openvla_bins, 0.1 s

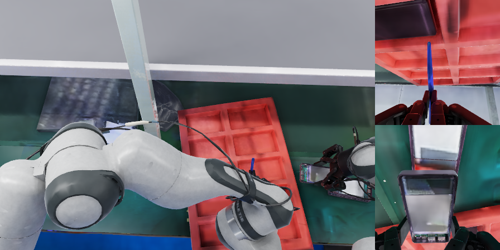R 420 159 1115, -43 39 82, -15 86 -49, 65. L 200 153 1069, 7 -48 87, -100 -4 6, 8. Camera 1130, -1 -47 -88

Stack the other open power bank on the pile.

133 129 128 128 129 129 127 128 129 128 128 128 128 0
